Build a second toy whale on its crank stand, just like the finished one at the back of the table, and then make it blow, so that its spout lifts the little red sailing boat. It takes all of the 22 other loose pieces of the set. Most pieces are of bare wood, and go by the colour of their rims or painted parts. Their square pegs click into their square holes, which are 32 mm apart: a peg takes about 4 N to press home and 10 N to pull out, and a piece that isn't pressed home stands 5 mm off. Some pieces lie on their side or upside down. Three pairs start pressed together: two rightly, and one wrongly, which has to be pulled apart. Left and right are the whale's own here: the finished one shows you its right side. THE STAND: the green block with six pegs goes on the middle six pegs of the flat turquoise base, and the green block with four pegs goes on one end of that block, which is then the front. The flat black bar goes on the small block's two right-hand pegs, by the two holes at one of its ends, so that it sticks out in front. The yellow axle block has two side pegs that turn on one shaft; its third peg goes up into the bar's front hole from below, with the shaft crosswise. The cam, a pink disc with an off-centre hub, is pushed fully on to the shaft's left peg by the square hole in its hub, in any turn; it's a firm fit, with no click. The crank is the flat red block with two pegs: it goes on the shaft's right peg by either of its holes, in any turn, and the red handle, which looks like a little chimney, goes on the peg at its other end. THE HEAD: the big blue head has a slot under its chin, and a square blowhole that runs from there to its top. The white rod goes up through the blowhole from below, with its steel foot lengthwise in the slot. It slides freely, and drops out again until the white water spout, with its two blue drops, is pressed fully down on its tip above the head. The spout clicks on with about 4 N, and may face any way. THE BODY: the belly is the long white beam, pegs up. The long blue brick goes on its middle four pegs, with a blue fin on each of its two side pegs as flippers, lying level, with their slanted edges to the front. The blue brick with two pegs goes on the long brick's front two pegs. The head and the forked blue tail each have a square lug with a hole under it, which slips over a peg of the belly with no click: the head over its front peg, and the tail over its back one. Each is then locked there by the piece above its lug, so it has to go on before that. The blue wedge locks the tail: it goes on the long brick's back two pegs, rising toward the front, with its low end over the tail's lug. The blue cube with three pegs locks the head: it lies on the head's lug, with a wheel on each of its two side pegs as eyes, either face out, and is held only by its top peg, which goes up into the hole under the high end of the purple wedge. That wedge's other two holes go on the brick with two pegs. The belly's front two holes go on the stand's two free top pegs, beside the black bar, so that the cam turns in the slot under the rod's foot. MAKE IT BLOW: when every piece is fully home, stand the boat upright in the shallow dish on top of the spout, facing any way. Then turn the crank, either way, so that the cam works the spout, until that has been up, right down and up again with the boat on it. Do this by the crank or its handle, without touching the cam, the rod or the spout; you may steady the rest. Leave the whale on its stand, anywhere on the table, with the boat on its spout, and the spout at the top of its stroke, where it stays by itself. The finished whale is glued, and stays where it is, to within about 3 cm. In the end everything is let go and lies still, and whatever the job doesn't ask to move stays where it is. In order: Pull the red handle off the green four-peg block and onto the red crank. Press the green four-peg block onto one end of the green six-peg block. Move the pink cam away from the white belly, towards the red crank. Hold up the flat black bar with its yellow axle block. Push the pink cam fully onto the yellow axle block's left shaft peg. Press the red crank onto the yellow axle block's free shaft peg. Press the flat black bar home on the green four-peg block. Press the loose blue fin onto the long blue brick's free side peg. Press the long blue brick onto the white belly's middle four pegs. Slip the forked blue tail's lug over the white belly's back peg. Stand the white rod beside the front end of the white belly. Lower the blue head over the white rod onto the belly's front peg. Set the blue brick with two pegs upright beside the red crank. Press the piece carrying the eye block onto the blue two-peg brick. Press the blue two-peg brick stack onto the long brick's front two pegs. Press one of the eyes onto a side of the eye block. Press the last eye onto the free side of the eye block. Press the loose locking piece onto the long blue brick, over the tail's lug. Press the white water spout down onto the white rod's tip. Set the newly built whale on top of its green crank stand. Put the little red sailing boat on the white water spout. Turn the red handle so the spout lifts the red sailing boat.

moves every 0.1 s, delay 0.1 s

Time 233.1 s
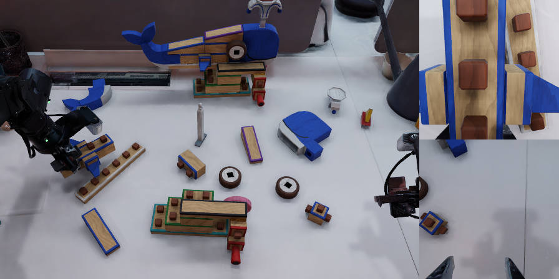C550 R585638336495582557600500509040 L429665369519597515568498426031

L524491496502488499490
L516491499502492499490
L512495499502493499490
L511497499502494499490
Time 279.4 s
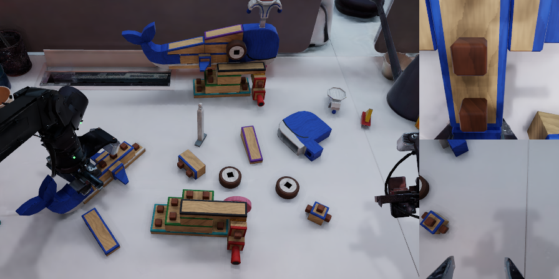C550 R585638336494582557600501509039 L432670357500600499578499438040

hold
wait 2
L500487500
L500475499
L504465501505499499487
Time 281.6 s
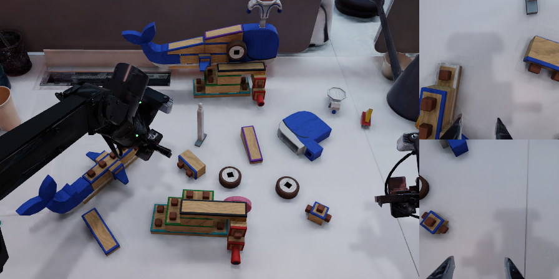C550 R585638336494582557600501509039 L467653375513589544587510453027

L535499521511496492500
L528498514508498494500
L526495516508498492500
L528495520509497491500
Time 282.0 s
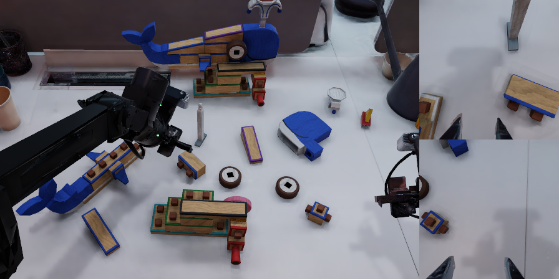C550 R585638336494582557600501509039 L478654380518583552590508456027

L531497522510497490500
L526497514507499493500
L520496513507499493500
L517497514506498494500
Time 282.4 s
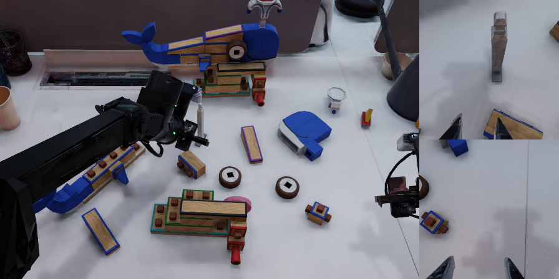C550 R585638336494582557600501509039 L486654386524577559591504459027

L517499514506498494500
L516500510505499495500
L511497508504499496500
L508497508503500497500
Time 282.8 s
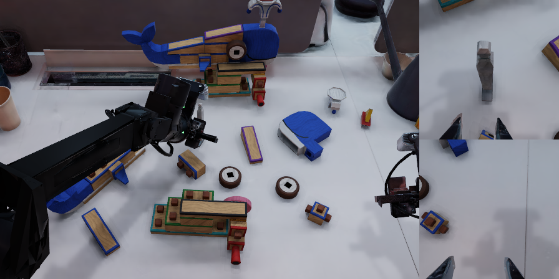C550 R585638336494582557600501509039 L491656389527573563592501461027

L506499508502500498500
L506501508
L506502508
L506502507
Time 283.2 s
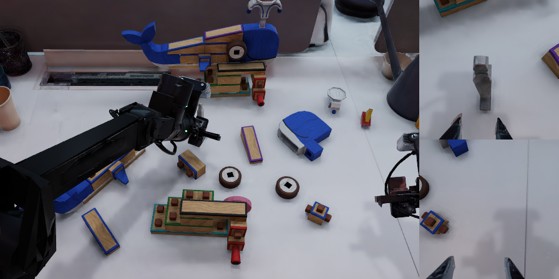C550 R585638336494582557600501509039 L492657392527572564592500461027

L505500505
L504498503
L503497502
L503497502
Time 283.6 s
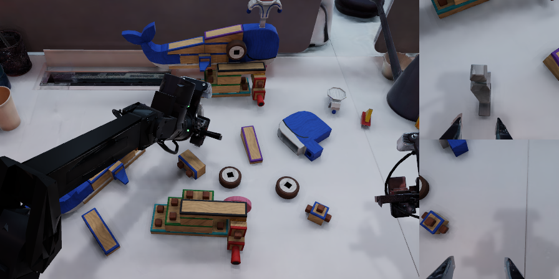C550 R585638336494582557600501509039 L492658392527572564592500461027

L503498502
L502498501
L502498501
L501499500
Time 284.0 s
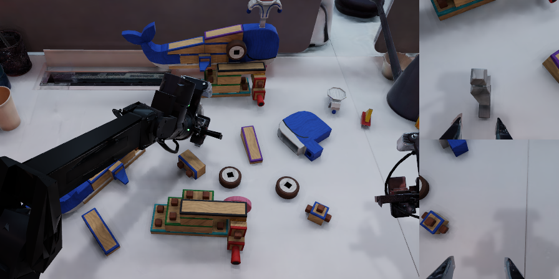C550 R585638336494582557600501509039 L493657393527572564592500461027

hold
hold
hold
hold
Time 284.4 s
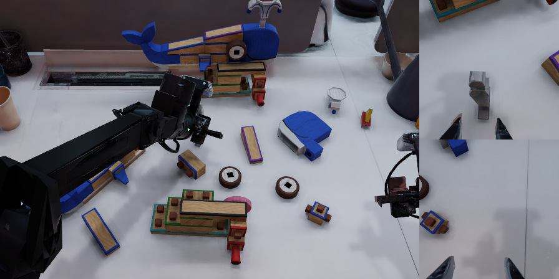C550 R585638336494582557600501509039 L493658393527572564592500461027

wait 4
L503504506
L505508511
L505512511
L503514508
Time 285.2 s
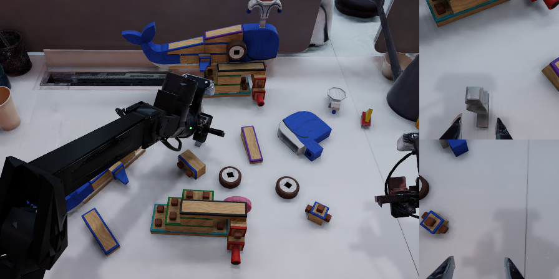C550 R585638336494582557600501509039 L494659396528571565592500461027

L502511507
L502508506
L501507505
L500508505
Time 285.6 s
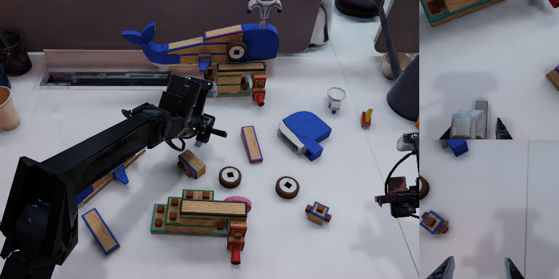C550 R585638336494582557600501509039 L496662398528571565592500461027

L501508505
L500508505500500500500
L499506503
L499503502
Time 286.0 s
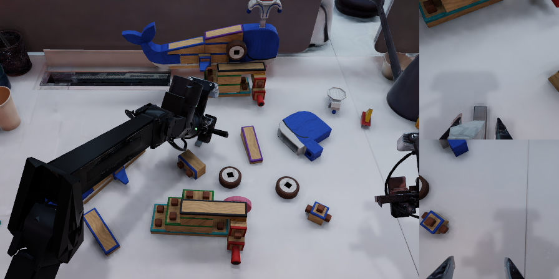C550 R585638336494582557600501509039 L496663399528570565592499461027

L498503502
L498504501
L497504501
L498504501
L498504501
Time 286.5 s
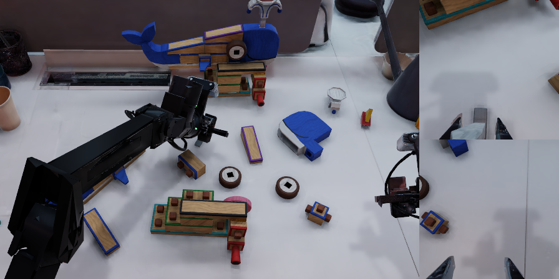C550 R585638336494582557600501509039 L496664400528570565592499461027

L499502500
hold
hold
hold
L500500500500500500474
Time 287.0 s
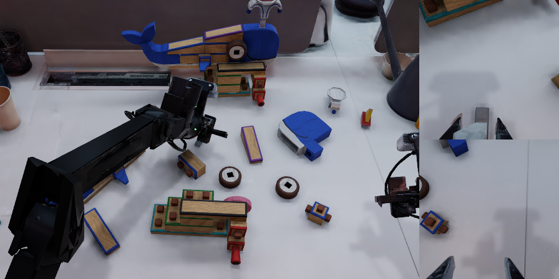C550 R585638336494582557600501509039 L496664400528571565592499461027

L500500500500500500474
L500500500500500500487
L500500500500500500489
L500500500500500500489
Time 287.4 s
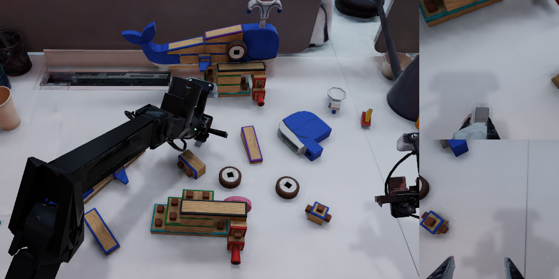C550 R585638336494582557600501509039 L496664400528571565592499461012

L500500500500500500489
L500490500
L499480500
L487474501500503500490
L475472502501507500490
L478478503501506500490
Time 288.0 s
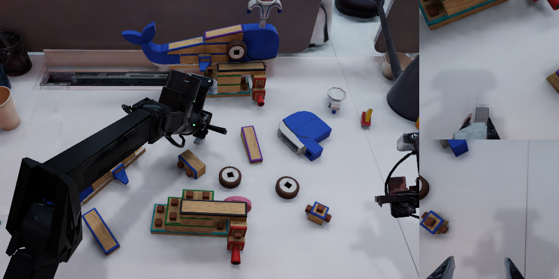C550 R585638336494582557600501509039 L493659399531572562590498457012

L473487504502506501490
L471495501501509501490
L473494501501510500490
L470492505503509500490
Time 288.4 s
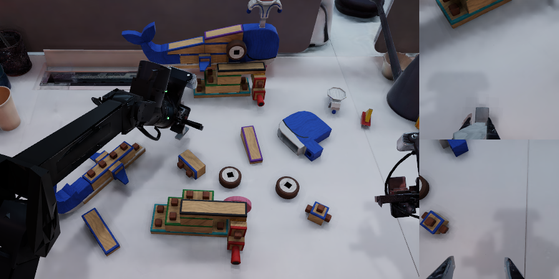C550 R585638336494582557600501509039 L481658401536572559587499450012

L472494504503509500490
L478496502502509500490
L490494501502506499490
L493496500502505500490
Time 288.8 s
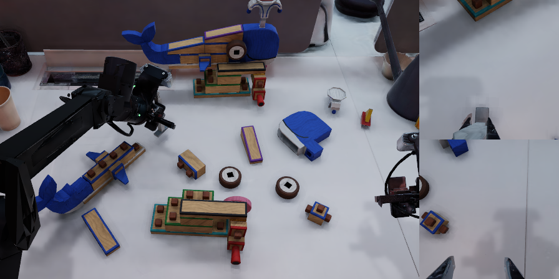C550 R585638336494582557600501509039 L471658402539571558583499444012

L494499499501505500490
L492499500501505499490
L491499501501504499490
L495499500501503500490
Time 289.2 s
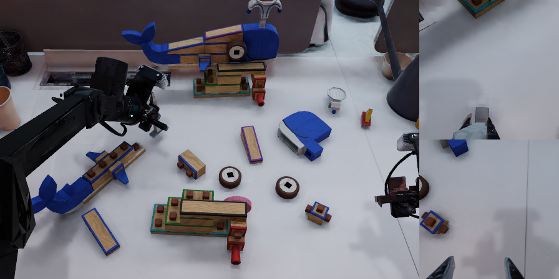C550 R585638336494582557600501509039 L468659402542571556580499440012

L499501500
L503504499
L503506499
L503506500
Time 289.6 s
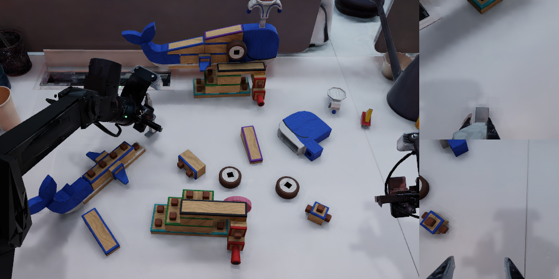C550 R585638336494582557600501509039 L466661402542571556580500440012

L503505500
L503502500
L503500500
L503499500
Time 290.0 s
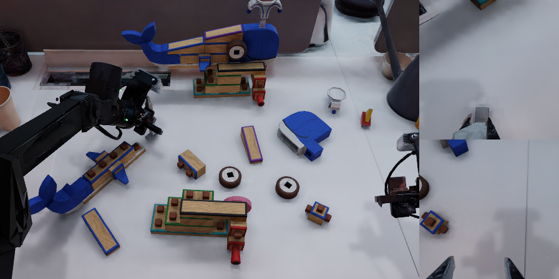C550 R585638336494582557600501509039 L466662402542571556580500440012

L503499500
L502499500
hold
hold
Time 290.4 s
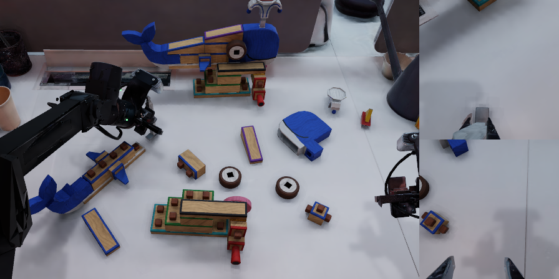C550 R585638336494582557600501509039 L467662402543571556579500439012

hold
L501501501
L501503501501500499490
L501503501
L500502500
L500502500
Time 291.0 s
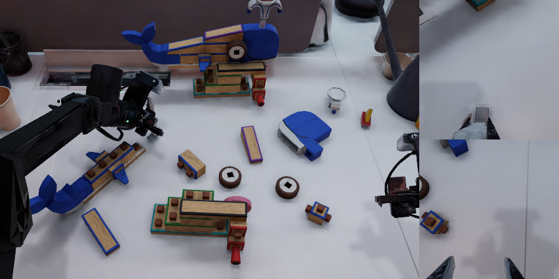C550 R585638336494582557600501509039 L467663402544570557579500439012

L499502499
L499502500
L499503500
L499503500
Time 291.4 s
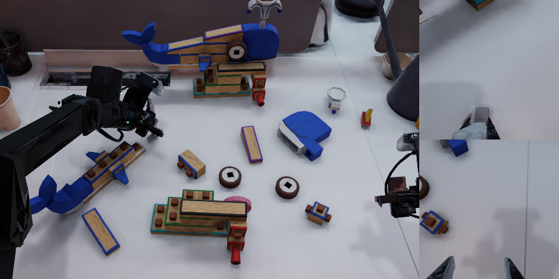C550 R585638336494582557600501509039 L467663402544570557579500439012

L499503500
L499503499
L499502499
hold
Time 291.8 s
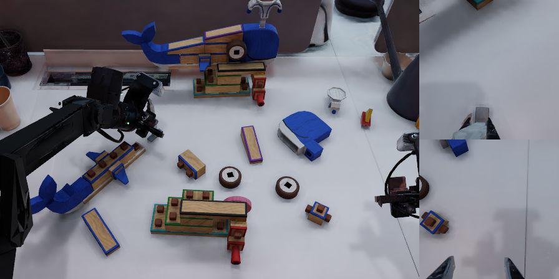C550 R585638336494582557600501509039 L467664402544570557579500439012

hold
hold
L499500500499499500514
L499500500499499500509
L499501500499500500507
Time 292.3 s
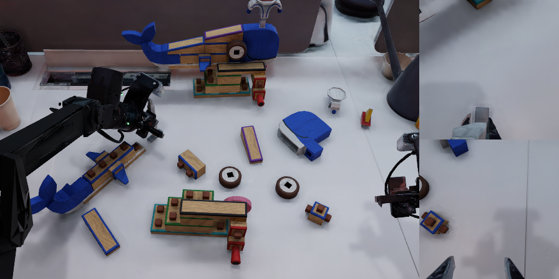C550 R585638336494582557600501509039 L467664402544570556579500439021

hold
hold
hold
L497495495
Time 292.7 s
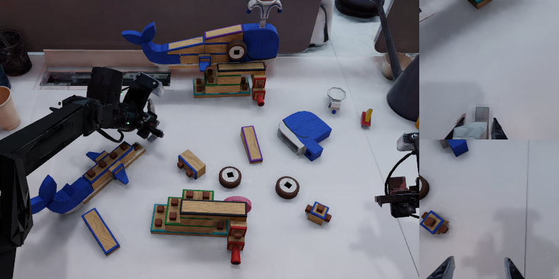C550 R585638336494582557600501509039 L467664402544570556579500439021

L494489492501500500500
L495489493
L496485495
L496487495
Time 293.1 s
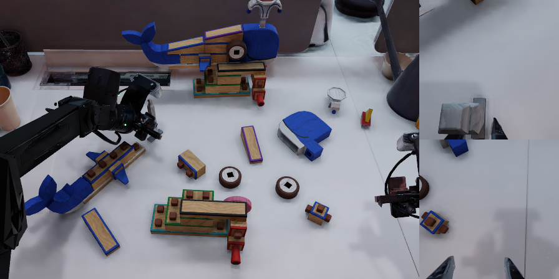C550 R585638336494582557600501509039 L466663399544570556579499439021

L496488495
L496488496
L496489495
L496490494
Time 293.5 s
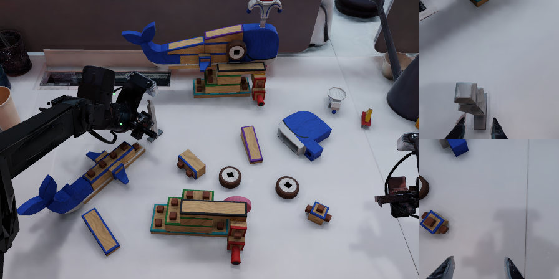C550 R585638336494582557600501509039 L464660398544570556579499439021

L497490495
L497491496
L498493497
L500495498
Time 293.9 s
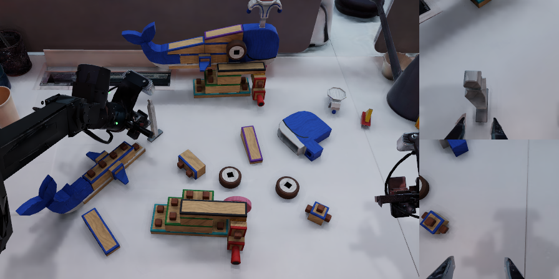C550 R585638336494582557600501509039 L463658397544570557579499439021

L500496498
L500497499
L500496499
L500496499
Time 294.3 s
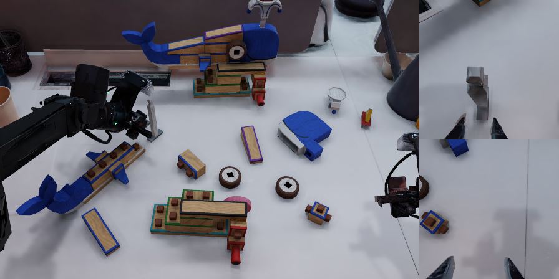C550 R585638336494582557600501509039 L463658397544570556579499439021

L500496499
L500498500
hold
hold
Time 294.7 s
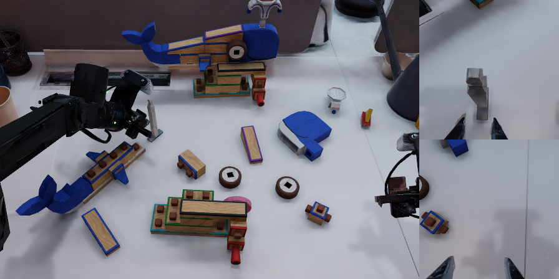C550 R585638336494582557600501509039 L463657396544570557579500439021

hold
R498506508504497501507 L498489497
R495512517508494503507 L496479495500499500500
R493517524511492504500 L492469490499496500500
R493517527512491504500 L489465488498494501500
R493513526512491503500 L488469488497493501500
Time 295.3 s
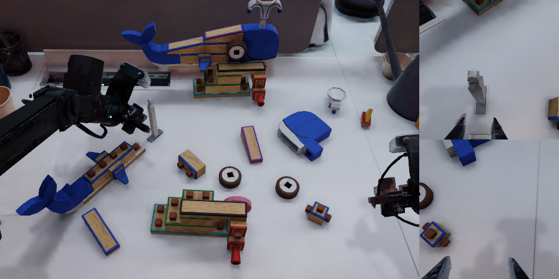C550 R582644343486576564598504517045 L462647393543570557580500440021

R493512525512491503500 L485473486497492501500
R493513525513491503500 L483475482496491501500
R493514525513491504500 L481474481496490501500
R493514525513491504500 L478481477496490502500
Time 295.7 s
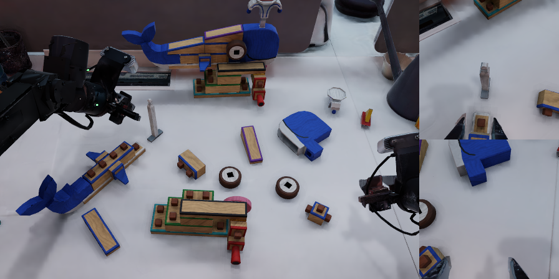C550 R580651351475566571596506528045 L456634387537571559585499448021

R493512525513491504500 L475490473496491502500
R493513524513491503500 L473494471496491502500
R493512524513491503500 L473497471496491501500
R492512524513491504500 L473500471497491501500
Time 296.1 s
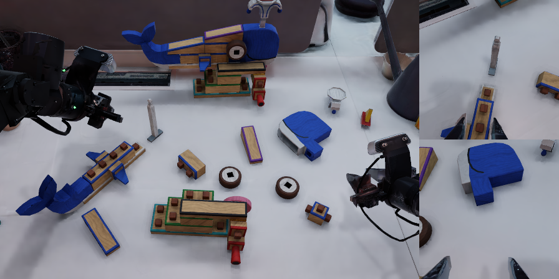C550 R577657360464554576592506539045 L447630376530574560590498457021

R492512523513491504500 L473503471497491501500
R495504515509494502500 L482503484498493501500
R495502516510495502500 L482502484498493501500
R494506520511493503500 L478504478497493502500
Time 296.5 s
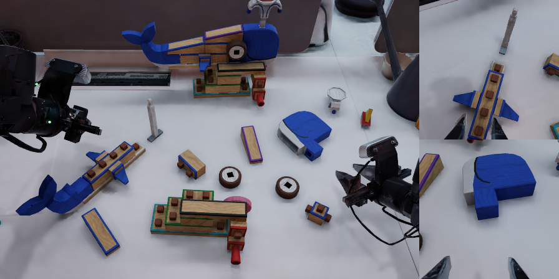C550 R575661367456544579588505547045 L440630367525576560593498464021

R492513522512492504500 L474503472497492502500
R494505514508494503500 L481502482498494502500
R495500513508495502500 L482504482497494501500
R493501515509494502500 L478506477497493501500
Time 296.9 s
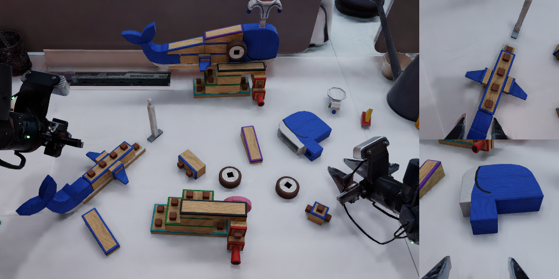C550 R574666373449534579585503553045 L433630359520577560596499471021

R492508516509494503500 L473505471496491501500
R493504509506496503500 L482503482497494501500
R493499508504498502500 L483507481497494501500
R493498509 L480511477497493501500
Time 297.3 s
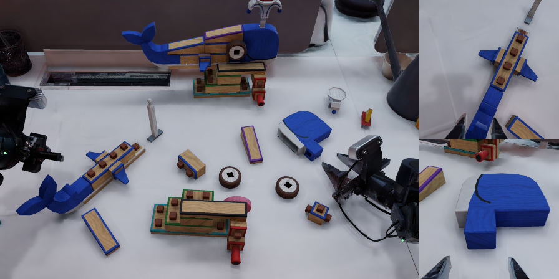C550 R571669378445527579582501557045 L426630350515579560598498478021

R492501509 L477510475497492502500
R496502506 L484507485498495502500
R499500503 L487509488497496501500
L488511489497496501500
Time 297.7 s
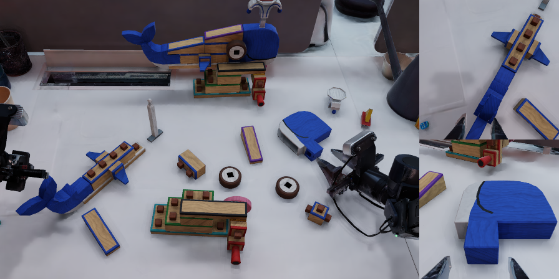C550 R569669380443526578581501558045 L419632343510580560599499485021

L489511489498496501500
L491510491498497501500
L493507495
L494506497
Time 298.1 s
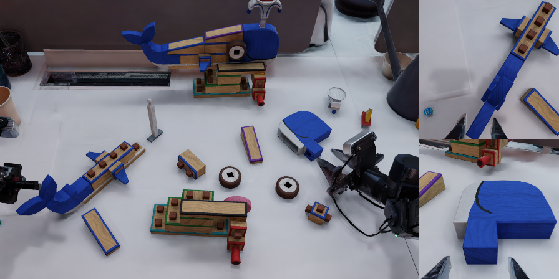C550 R569669380444526578581501558045 L416635339508581558599499489021

L494506497499498501500
L494506496
L494506496499498501500
L494506496499498501500
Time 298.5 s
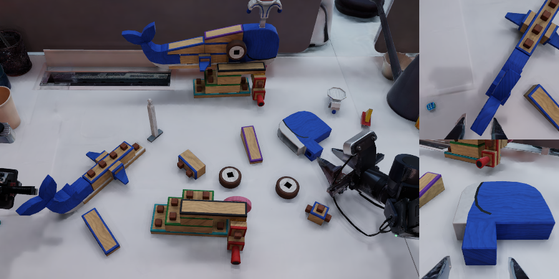C550 R569669381444526579582501558045 L415637337506581558600499491021

L496505498
L497504500
L498503501
L498502500
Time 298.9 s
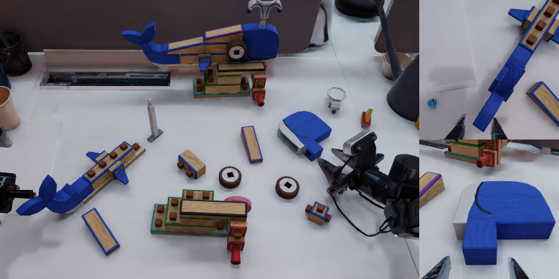C550 R569669381444526579582501558045 L414637336506581558600499491021

L498502500
L498503501
L498503501
L498502500
hold
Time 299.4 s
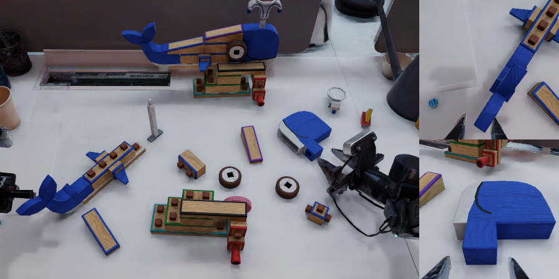C550 R569669380444526579582501558045 L414638336505582558600500492021

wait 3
R494502508
R488505516
R486506518
R489505515
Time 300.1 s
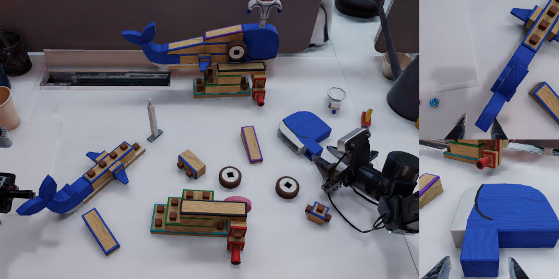C550 R565670385443525578581501558045 L414638336505582558600500492021

R494504512
R496504510
R497503506
R498502503
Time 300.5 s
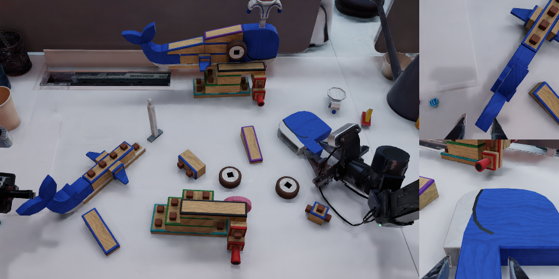C550 R563671388444525579582501558045 L414638336505582558600500492021

R500502502499500500473
R500502501499500500473
R500502501499500500484
R500501500499500500488
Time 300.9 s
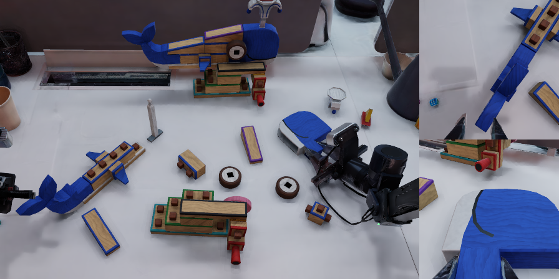C550 R563671389444526579582501558032 L414638336505582558600500492021

R500502500499500500488
R500502500500500500488
R500489500 L510497504498495496524
R499476499 L519494508496490491524
R497470497503495494490 L526491511495486488514
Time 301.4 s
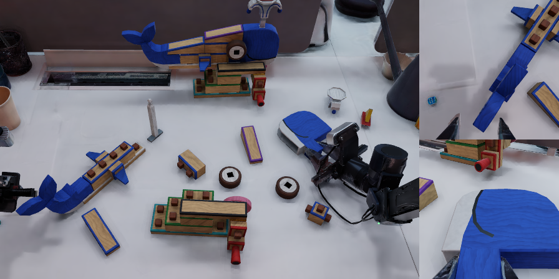C550 R563670388444528578582503557032 L417637337506583555600496496043

R494466495509490488490 L526491511494483487500
R490465493513486484490 L527492510493482487500
R489465492515485483490 L527492510493482487500
R488465491515485483490 L526492510493482487500
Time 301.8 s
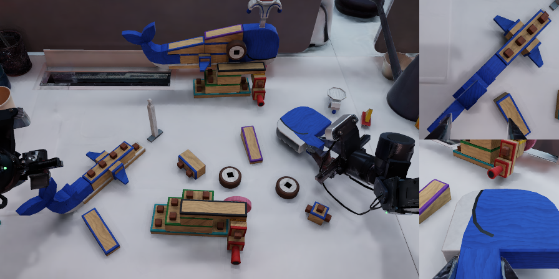C550 R561663386440532573574487566032 L427634342508586550597481516044

R486467490515485483490 L526492510492482487500
R485467489515484483490 L526492510492483487500
R485468489515484484490 L527492509492483487500
R485468488515484484490 L527492509493482487500
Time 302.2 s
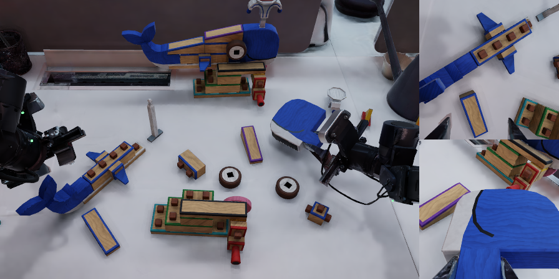C550 R557655382435537567557465575032 L437632347512589544588470537044

R484469488515484484490 L528492509493482487500
R484469487514484484490 L528492509492482487500
R484469487514484484490 L528492509492483486500
R485470487514484484490 L528492509492483486500
